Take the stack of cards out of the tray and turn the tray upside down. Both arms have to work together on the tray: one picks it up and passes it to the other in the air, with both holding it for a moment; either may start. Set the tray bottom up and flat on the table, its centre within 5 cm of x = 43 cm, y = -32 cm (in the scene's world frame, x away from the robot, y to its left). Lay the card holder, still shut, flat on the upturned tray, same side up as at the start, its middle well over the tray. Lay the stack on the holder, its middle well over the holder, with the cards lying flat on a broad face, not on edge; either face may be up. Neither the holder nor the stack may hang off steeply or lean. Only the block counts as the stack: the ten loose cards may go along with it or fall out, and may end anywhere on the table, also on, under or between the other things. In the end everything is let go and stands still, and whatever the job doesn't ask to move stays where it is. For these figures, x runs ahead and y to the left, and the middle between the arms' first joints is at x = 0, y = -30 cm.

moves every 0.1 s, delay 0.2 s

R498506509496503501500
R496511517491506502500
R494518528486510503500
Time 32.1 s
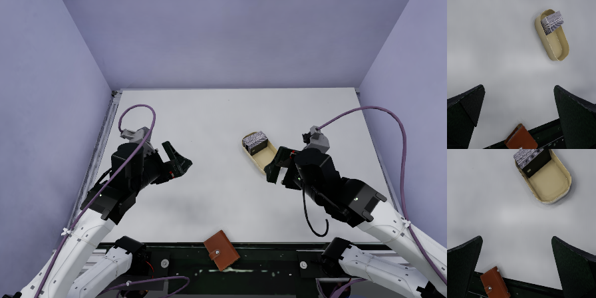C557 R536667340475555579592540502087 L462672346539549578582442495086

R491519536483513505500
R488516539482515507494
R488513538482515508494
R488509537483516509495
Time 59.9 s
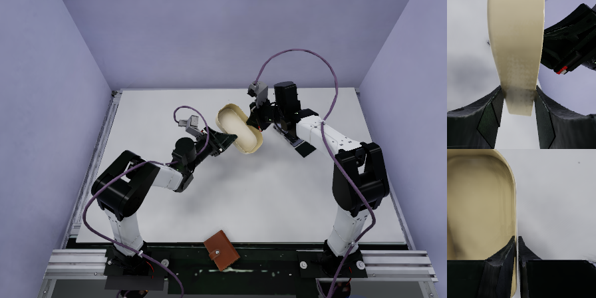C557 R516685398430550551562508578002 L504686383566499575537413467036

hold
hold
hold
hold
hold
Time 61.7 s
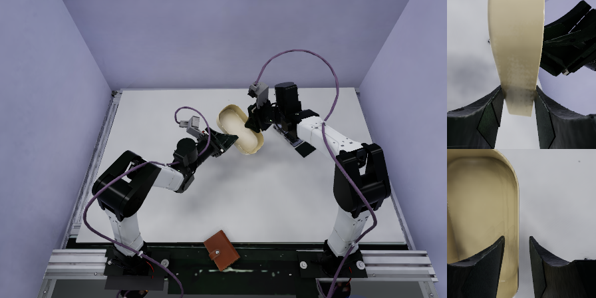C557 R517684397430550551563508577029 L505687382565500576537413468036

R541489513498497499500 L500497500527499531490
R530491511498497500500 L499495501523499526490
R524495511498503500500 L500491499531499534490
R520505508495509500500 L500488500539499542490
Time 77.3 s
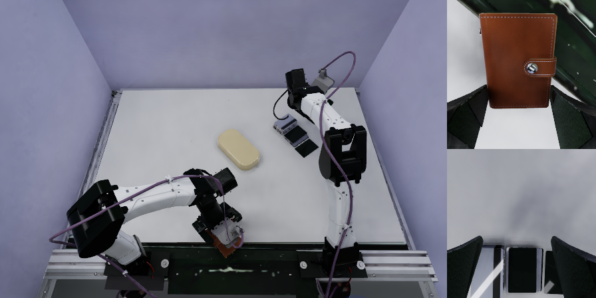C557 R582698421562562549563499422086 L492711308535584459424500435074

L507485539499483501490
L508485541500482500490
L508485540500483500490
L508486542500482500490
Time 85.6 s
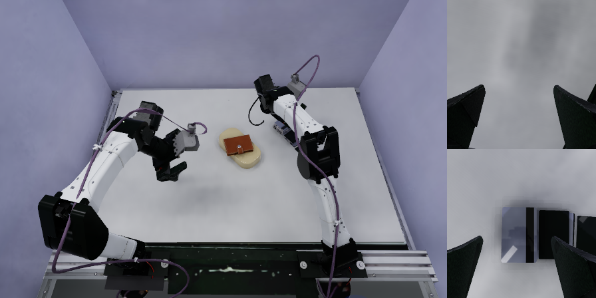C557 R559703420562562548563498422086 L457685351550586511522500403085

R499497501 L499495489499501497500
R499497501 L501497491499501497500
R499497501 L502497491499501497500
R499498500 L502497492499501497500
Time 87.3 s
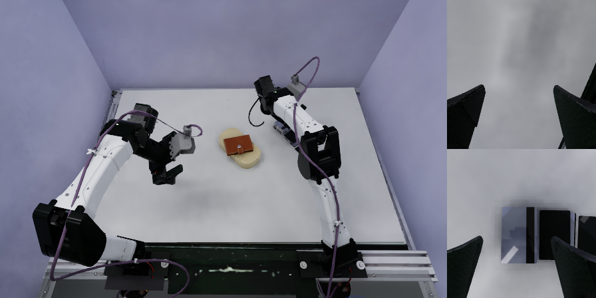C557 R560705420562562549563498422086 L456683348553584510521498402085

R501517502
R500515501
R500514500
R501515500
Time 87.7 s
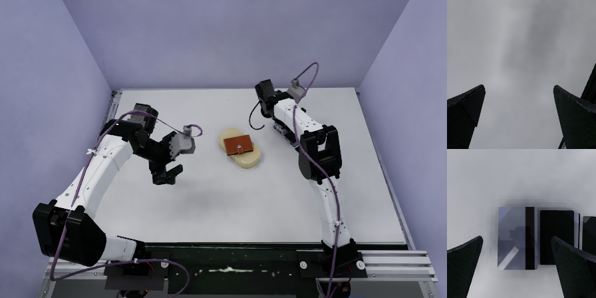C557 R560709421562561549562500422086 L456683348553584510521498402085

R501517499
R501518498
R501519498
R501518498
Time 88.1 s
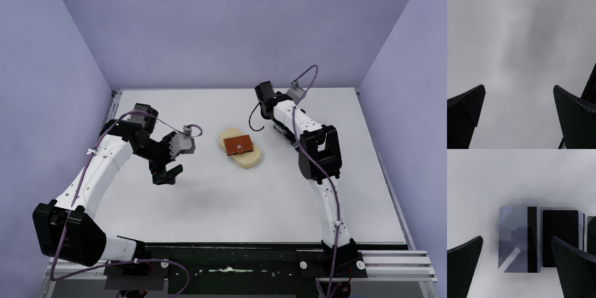C557 R560711421561561550562501422086 L456683348553584510521498402085

R501515498
R501513498
R502513497497500499500
R502514497497500499500
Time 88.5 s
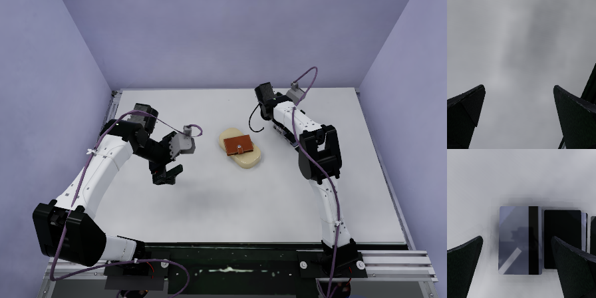C557 R560712421561561550562502422086 L456683348553584510521498402085

R502514497497500499500
R502514497497500499500
R501513497497500499500
R501511498
R501510498
R501509498
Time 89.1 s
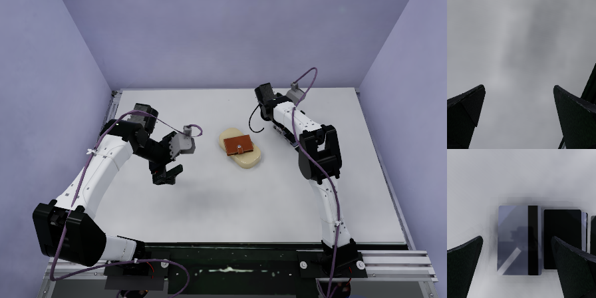C557 R560712421561561550562501422086 L456683348553584510521498402085

R501506499
R501502499
R500500500
hold
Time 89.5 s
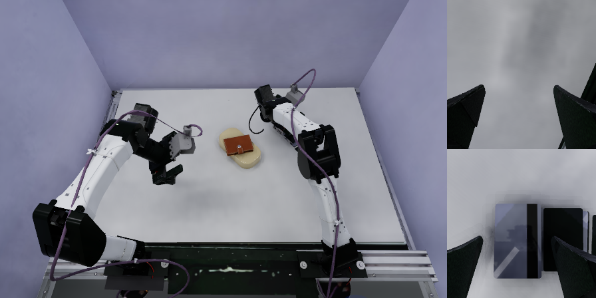C557 R560715421562562549562500422086 L456683348553584510521498402085

hold
R499499500500499500460
R500499500500499500460
R500499500500499500465
R499499500500499500486
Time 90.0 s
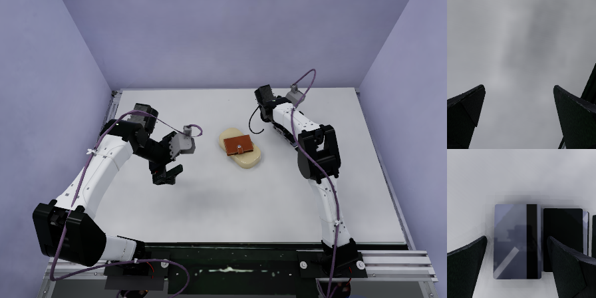C557 R561715421562561549562500422065 L456683348553584510521498402085

R499499499500500500486
R500500499500500500486
R500483500501500500490
R500467501503499500490
R487450494503492500490
R475434487503485500490
R476435488503486501490
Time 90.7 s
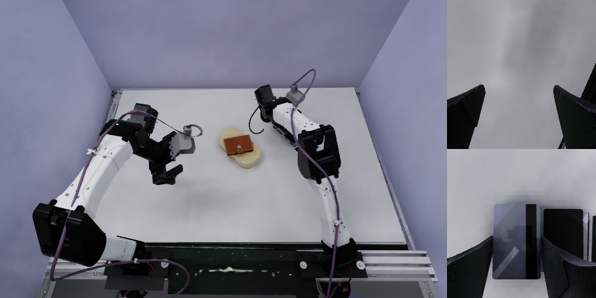C557 R561715421562561549563499422055 L456683348553584510521498402085

R466432490507485502490
R460439491508485503490
R458450485506483503490
R466460489505487503490
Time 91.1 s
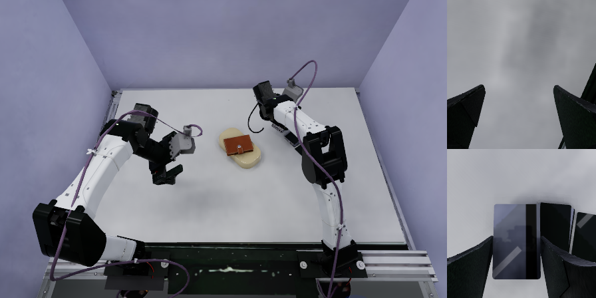C557 R556704416556562555572496430055 L456683348553584510521498402085

R464459490506487504490
R462456490508487504490
R457455485508485504490
R463457489508487505490
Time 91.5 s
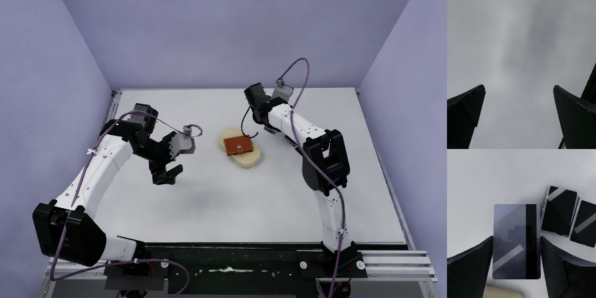C557 R546700410549563560580494441056 L456683348553584510521498402085

R459456489509486506490
R459458489509486506490
R456460485508485505490
R464462490508488505490
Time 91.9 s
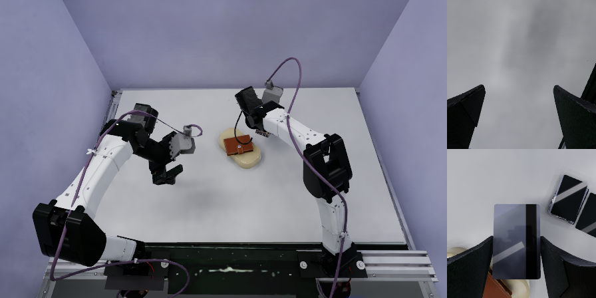C557 R536696405540563566588494452056 L456683348553584510521498402085

R458463488508487506490
R457466486508486507490
R454467482507485507490
R461467487508488507490
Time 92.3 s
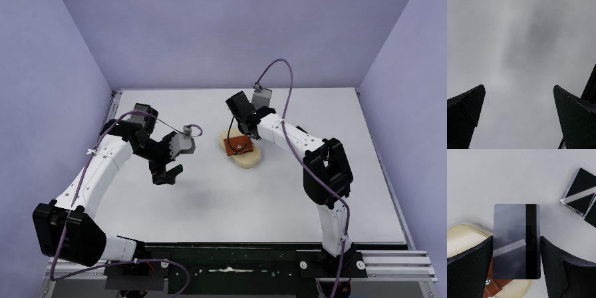C557 R527694399532563570593493464056 L456683348553584510521498402085

R460474489508487507490
R462481491508487508490
R463487490507486508490
R467485494507488508490
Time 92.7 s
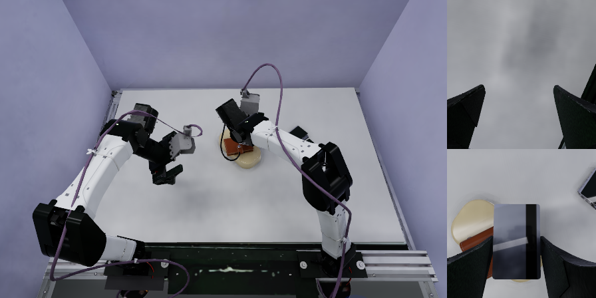C557 R517694393523564573597493476056 L456683348553584510521498402085

R471483499508491509490
R477480505510494509490
R482481507509497509490
R484482506508497509490
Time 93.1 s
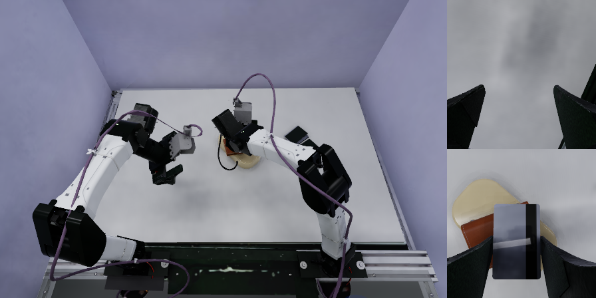C557 R512700390516565574599492485056 L456683348553584510521498402085

R485484504506498508490
R486487502505498507490
R488490501503498506490
R488493500503497505490
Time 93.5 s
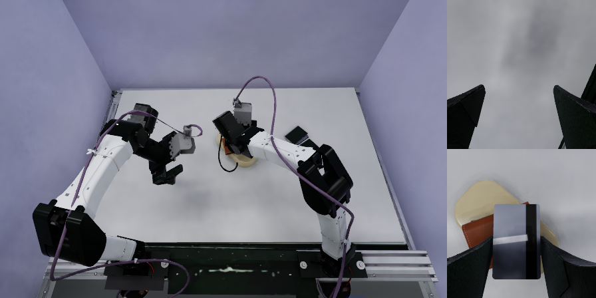C557 R511700391514563577599495486056 L456683348553584510521498402085

R489496498502497504490
R490496498501497504490
R490495498501497504490
R490495497500498503490
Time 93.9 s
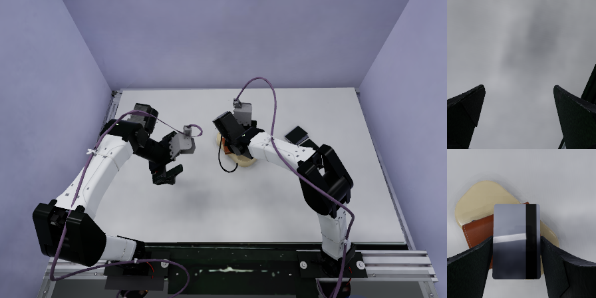C557 R511700391513562578599497486056 L456683348553584510521498402085

R490495497500498503490
R490495497500498503490
R490495497500498503490
R490495498500498503490
R491495497500498503490
R491495498500498503490
R492496498500498503490
R494496499
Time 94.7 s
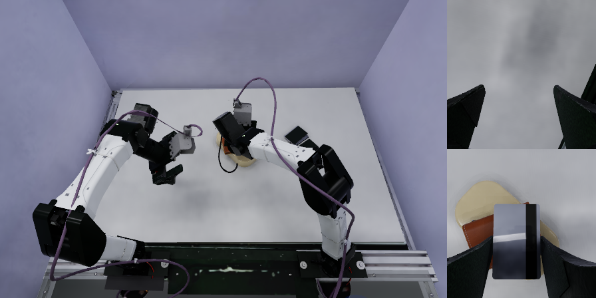C557 R510700391513561578599497486056 L456683348553584510521498402085

R497496500
R498496501
R499496502
R500496502
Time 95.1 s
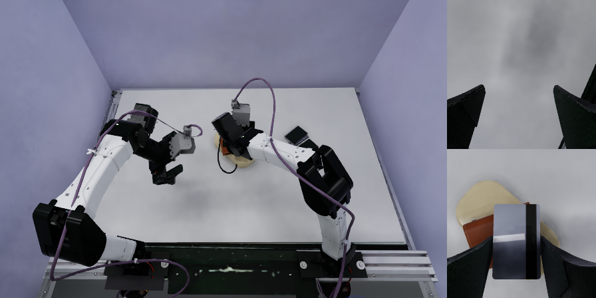C557 R509700390510562578599498488056 L456683348553584510521498402085

R501496502
R501496502
R501496502
R501496502
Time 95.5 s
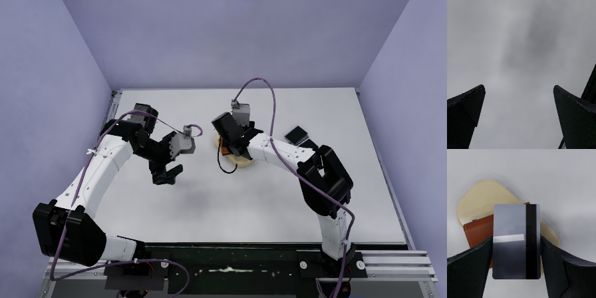C557 R508700390509563577599499489056 L456683348553584510521498402085

R501496502
R501496502
R501496502
R501496502
R501496502
R501497502
R501497502
R501491502
R501486502
R495485503
R491486504
R491490504
R492500503
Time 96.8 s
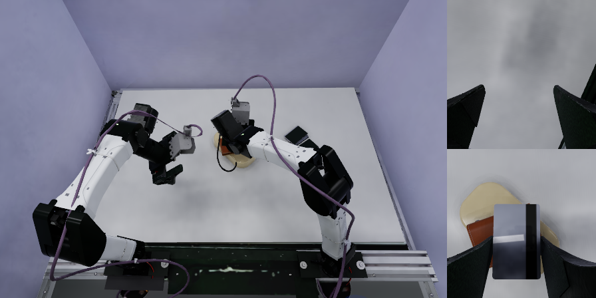C557 R507697390509563578599500489056 L456683348553584510521498402085

R495510503499501497490
R498516503498502496490
R499521503498502496490
R501525502498502496490
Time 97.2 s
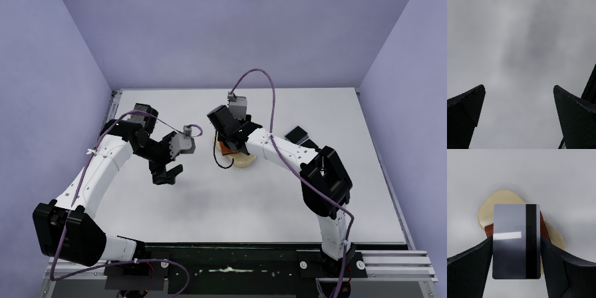C557 R504692391506561579599503490056 L456683348553584510521498402085

R503524501498502496490
R503525502499502496490
R504526502499502496490
R504526502499502496490
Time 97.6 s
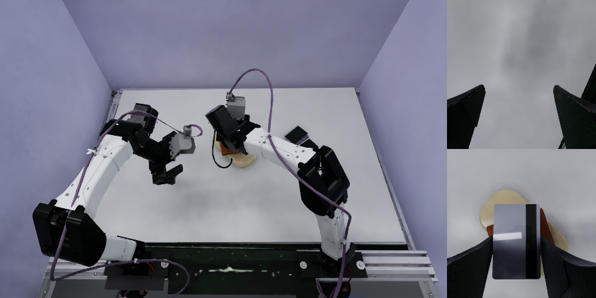C557 R503693391506561579599503490056 L456683348553584510521498402085

R504526502499502496490
R504526501499502496490
R504526501499502496490
R505524501498502496490
R504516501499502497490
R502503501
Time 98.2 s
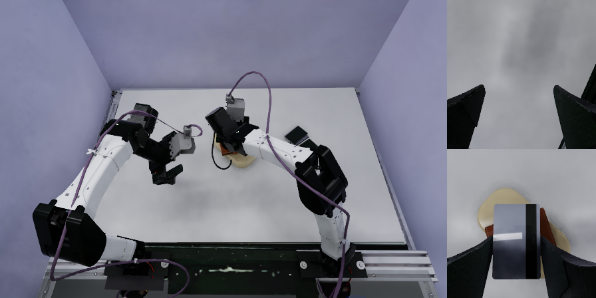C557 R503697392507562578599501490056 L456683348553584510521498402085

R502495502
R502496501
R502497500
R501496500
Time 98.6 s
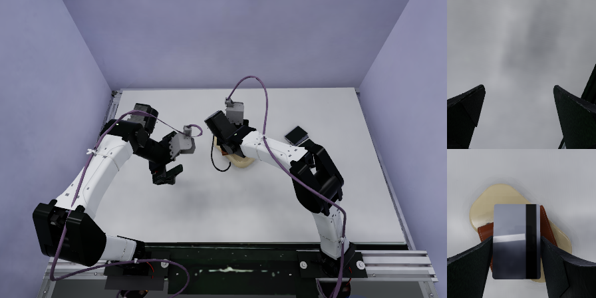C557 R503700392510562578599499488056 L456683348553584510521498402085

R501497500
R501497500
R501497500
R501497500
R500497500
R500497499
R500497499
R500497500
R500497500
R500497500
R500497499
R500497500
R500497499
R500497500
R500497500500499500521
R500497500500500500521
R500497500500499500519
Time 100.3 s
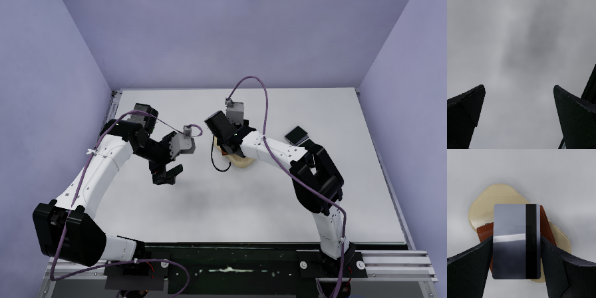C557 R504700392510562578599499488056 L456683348553584510521498402085

hold
R500505500
R499507499
R499507499
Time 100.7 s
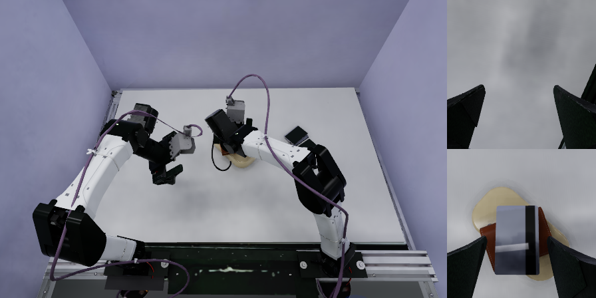C557 R504698392509561579599500488075 L456683348553584510521498402085

R499497499499499499511
R500487499499500499511
R503471497499500499508
R506457496
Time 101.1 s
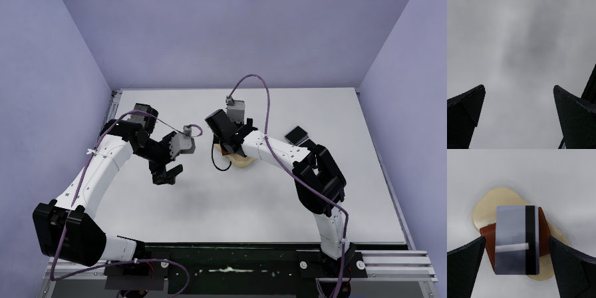C557 R504697392509561579599500488082 L456683348553584510521498402085

R519461487
R531468478
R539478472
R545492470497499498500
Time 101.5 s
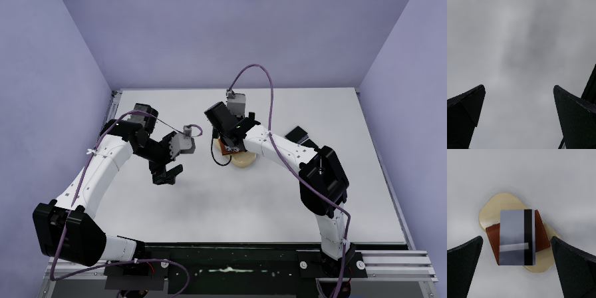C557 R505688391509561579599501488086 L456683348553584510521498402085

R545502473497499497500
R541508476497499497500
R526508483497498499500
R518505487498497501500
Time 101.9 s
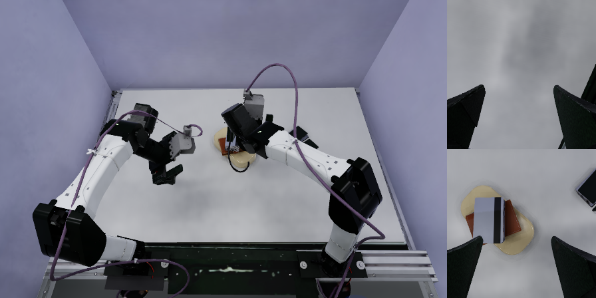C557 R518681381511560579599500486086 L456683348553584510521498402085

R514504489499497501500
R515507488498497501500
R514505490498497501500
R510505493498498501500
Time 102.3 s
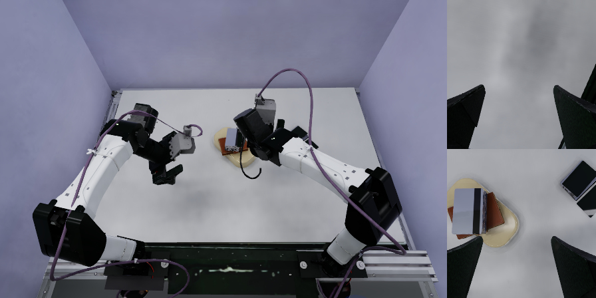C557 R526681377511560579599499486086 L456683348553584510521498402085

R508506494498498501500
R506508494498497500500
R507509493497497500500
R507508494498497500500
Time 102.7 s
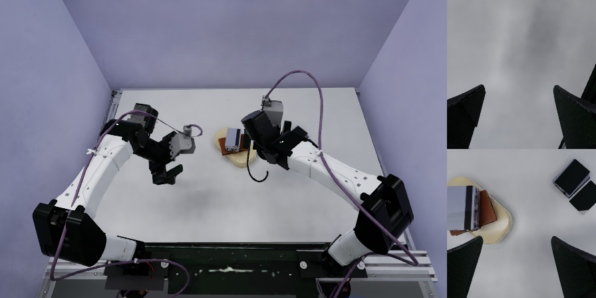C557 R529680374511560579599500486086 L456683348553584510521498402085

R507507494498498501500
R504508496498498501500
R501508497497498500500
R499509499497498500500
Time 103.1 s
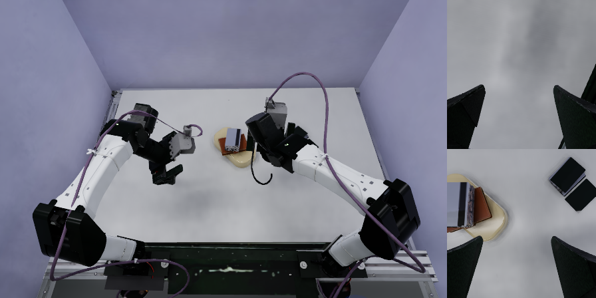C557 R532679373511560579599499487086 L456683348553584510521498402085

R499510499497498500500
R499510499497498500500
R499510499497498500500
R499509499497498500500
R499508499
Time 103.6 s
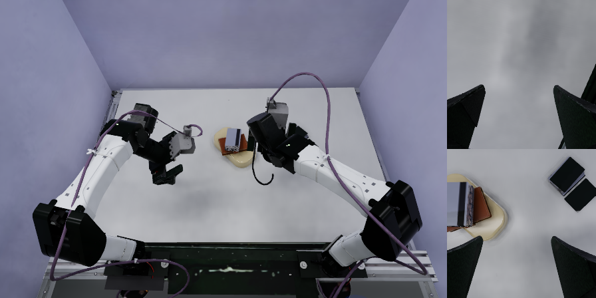C557 R532679372511560579599500487086 L456683348553584510521498402085

R499506500
R499505500
R499504501
R500503501
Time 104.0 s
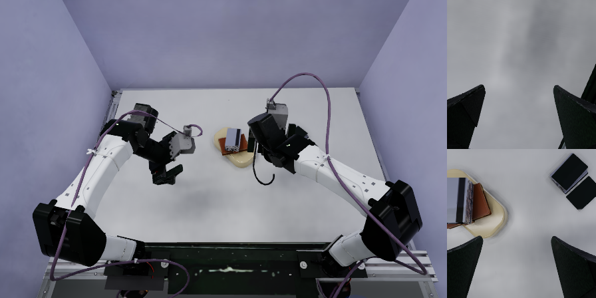C557 R532681372509562578599500488086 L456683348553584510521498402085

R500502501
hold
hold
hold
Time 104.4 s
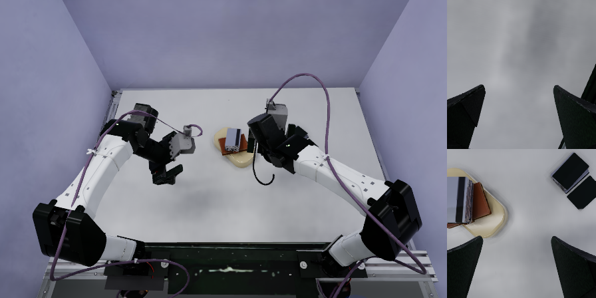C557 R532681372509562578599500489086 L456683348553584510521498402085

hold
hold
hold
hold
